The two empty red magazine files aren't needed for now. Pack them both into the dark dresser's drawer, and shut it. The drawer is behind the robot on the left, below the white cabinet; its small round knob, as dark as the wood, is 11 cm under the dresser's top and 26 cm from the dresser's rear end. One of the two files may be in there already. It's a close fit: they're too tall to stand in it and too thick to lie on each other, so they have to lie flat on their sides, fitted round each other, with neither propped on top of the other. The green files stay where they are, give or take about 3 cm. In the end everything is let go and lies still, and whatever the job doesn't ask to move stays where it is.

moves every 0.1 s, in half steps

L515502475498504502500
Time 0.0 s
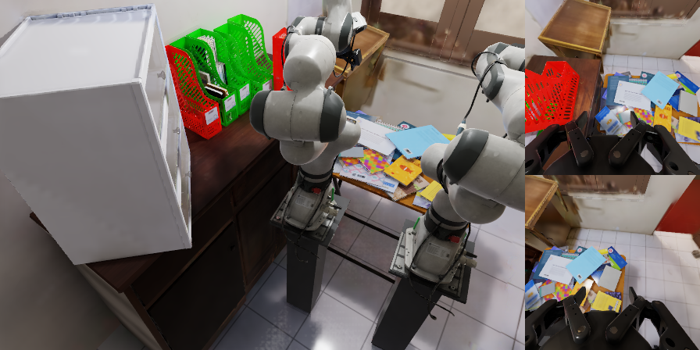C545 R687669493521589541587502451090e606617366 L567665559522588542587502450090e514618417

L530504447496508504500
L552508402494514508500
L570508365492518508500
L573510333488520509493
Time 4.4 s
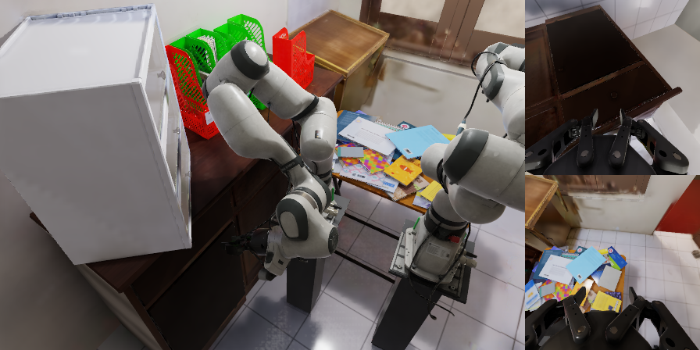C545 R687669493521589541587502451090e606617366 L461726407418547533446456429052e475618465

L487498483
L489500485
L491500486
L491500488
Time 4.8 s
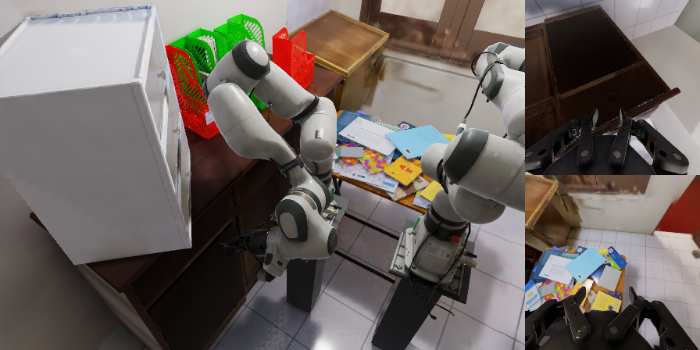C545 R687669493521589541587502451090e606617366 L461726406418547533446456428052e476617464

L492498492
L496500496
hold
hold
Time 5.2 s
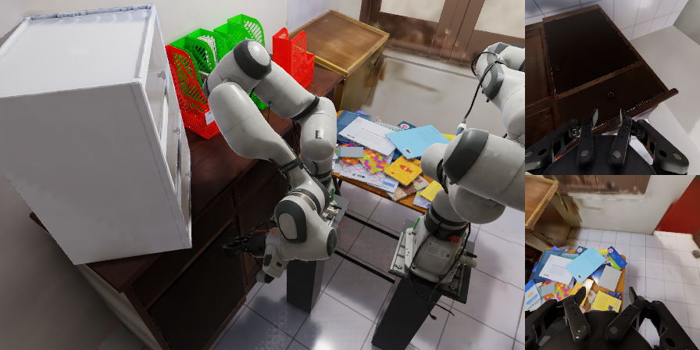C545 R687669493521589541587502451090e606617366 L460726405418547532447456427052e477617464

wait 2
L478516507
L455532514
L429552525
L410564532
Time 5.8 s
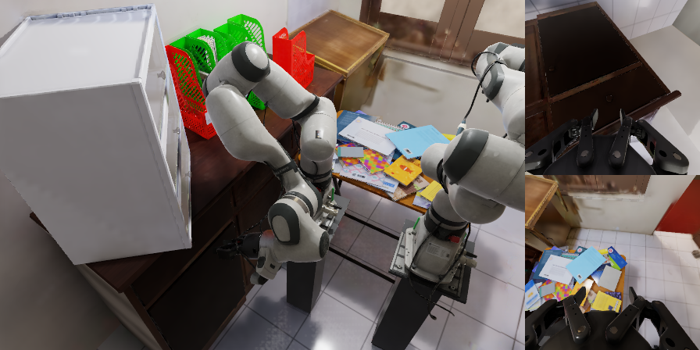C545 R687669493521589541587502451090e606617366 L453730406417545531448455427052e475618464

L404568536
L406568536
L422558533
L439550525
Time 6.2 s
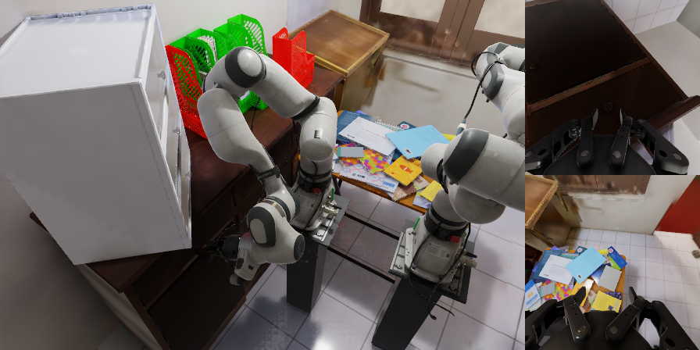C545 R687669493521589541587502451090e606617366 L438739412416544532449456427052e473620468

L453540522498502494500
L461532520496502494500
L465528522496502494500e491510528
L465526524496502494500e493508530
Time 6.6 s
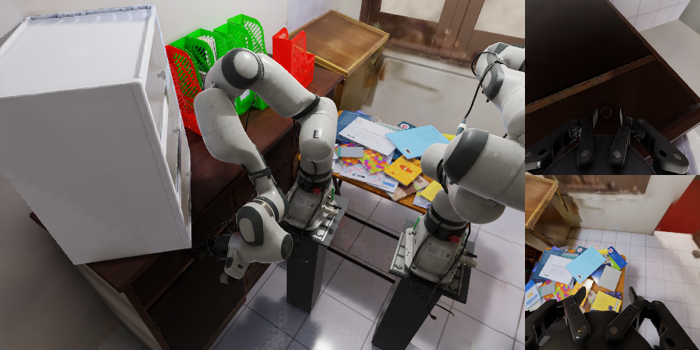C545 R687669493521589541587502451090e606617366 L431742415416545532448456427052e472622470

L477520519498502496489
L487512513498502498489
L498506506498502498492
L504506500
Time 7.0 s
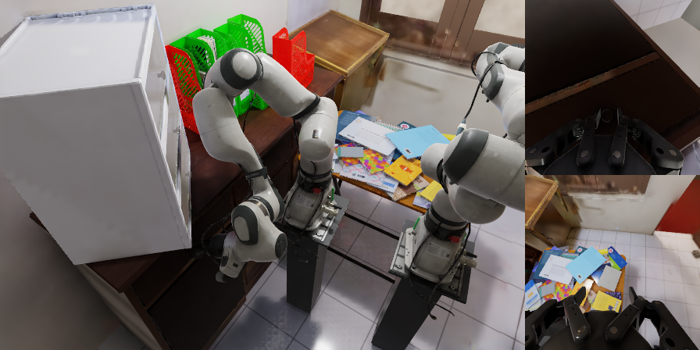C545 R687669493521589541587502451090e606617366 L428744417417545532448456427040e472622472

L504506500
L504506500
L504504500
L504504502
L504504502
L504504502
L504502500498500498460
L504502500498500498460
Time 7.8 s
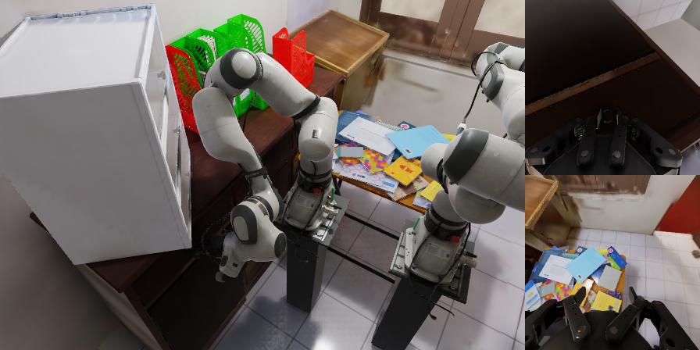C545 R687669493521589541587502451090e606617366 L429744417417546532447456427032e471622472

L504502500498500498463
L500500498500500500474
L500500498500500500474
L500500498500500500474
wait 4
L521500483
L541500468
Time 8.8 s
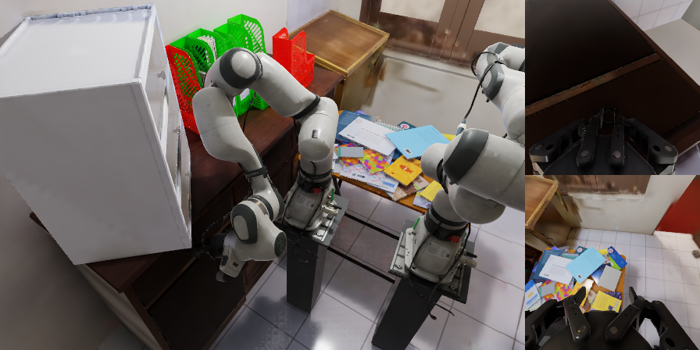C545 R687669493521589541587502451090e606617366 L429744417418547532447456428027e471623472

L577500441
L610500417
L639500396
L651500387
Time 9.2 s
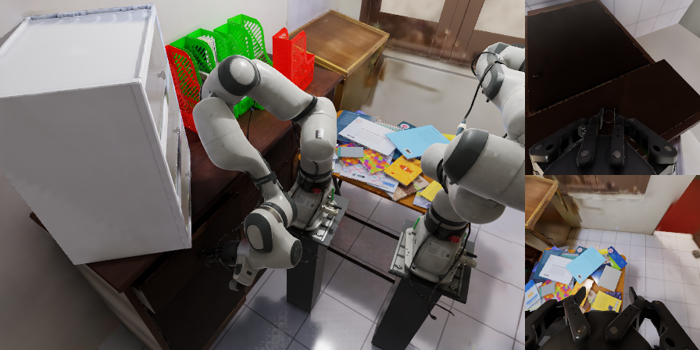C545 R687669493521589541587502451090e606617366 L442744408418547532447456428027e470626464

L653500385
L651500387e523546349
L647500388e535548349
L645500390
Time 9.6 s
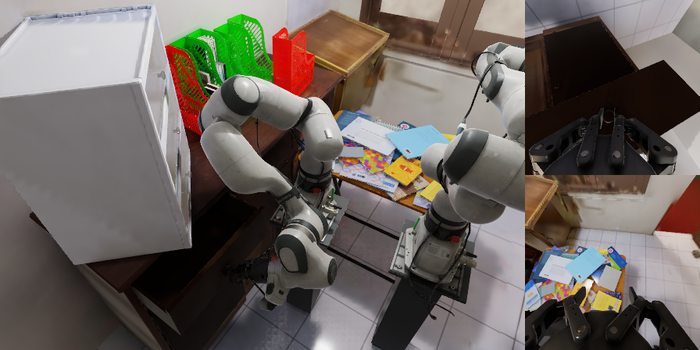C545 R687669493521589541587502451090e606617366 L463744392418548531447456427027e472632445

L635500398
L626500404
L606500419
L587500432
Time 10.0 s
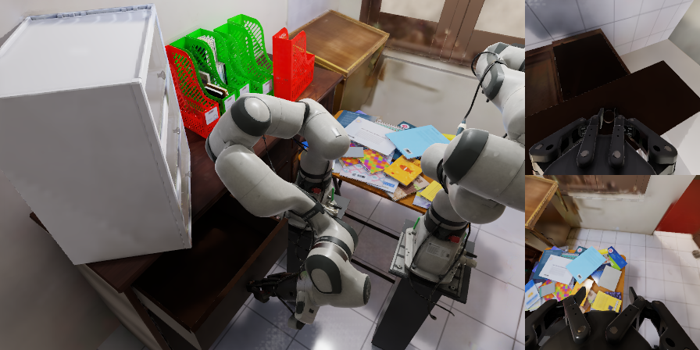C545 R687669493521589541587502451090e606617366 L481744379418548530448456427027e478638429

L571500445
L560500453
L540500466
L525500477
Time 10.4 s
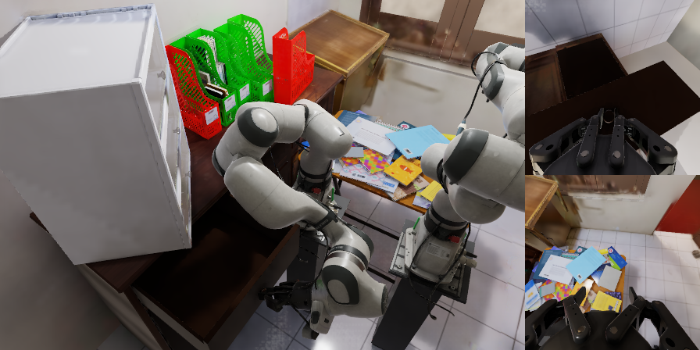C545 R687669493521589541587502451090e606617366 L488744374418548530448457427027e482642422

L515500485
L509500488
L506500490
L506500490
L506500490
L506500490
L506500490
L506500490
L506500490
L506500490
L506500490
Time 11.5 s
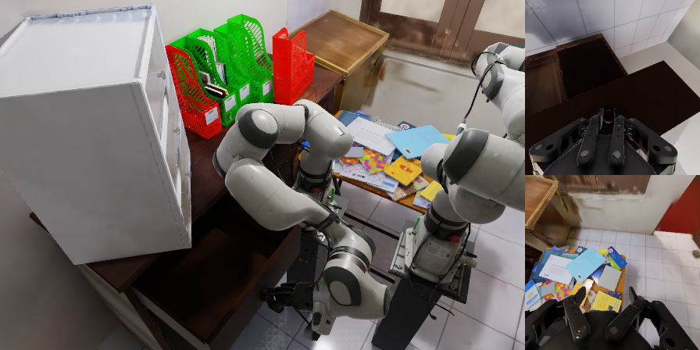C545 R687669493521589541587502451090e606617366 L489744373418548531448457427027e482642421

L506500490500504504516
L506500490500504504516
L506500490500504502516
L506500492500502504509
